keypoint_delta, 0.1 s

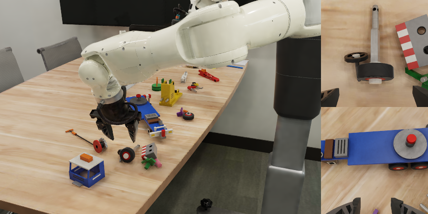R 61 297 1190, -45 87 -21, -35 4 93, 21. L -116 438 827, 16 95 28, 96 -8 -28, 63. Camera 529, 0 38 93, 100 1 0

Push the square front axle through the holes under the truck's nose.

R496533441501503509503500500 L500506500496499502504499498
